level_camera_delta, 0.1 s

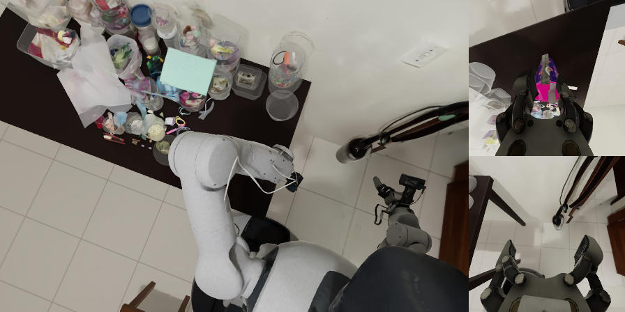R 604 959 63, 22 59 78, 96 0 -28, 121. L 126 985 100, 1 100 0, -57 0 -82, 35. Camera 1151, 0 99 17, 100 0 0

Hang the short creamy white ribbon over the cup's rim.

L495477501501496501501
